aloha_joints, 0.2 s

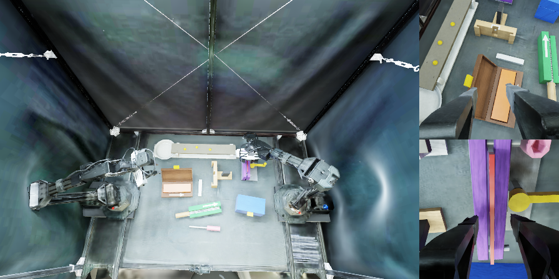R joints -43 2 27 0 61 50, 213 -226 92, 0 -2 -100, -3 -100 2, 33. L joints 20 -50 40 1 50 -1, 93 226 301, 26 -71 -65, -94 -34 -1, 30. Camera -218 -1 1239, 44 -1 -90, 2 -100 2
[0.341, -0.871, 0.699, 0.021, 0.875, -0.014, 0.48, -0.748, 0.032, 0.477, 0.000, 1.068, 0.878, 0.53]

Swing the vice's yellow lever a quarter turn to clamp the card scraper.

[0.341, -0.871, 0.699, 0.021, 0.875, -0.014, 0.47, -0.793, -0.063, 0.441, 0.003, 1.192, 0.828, 0.54]
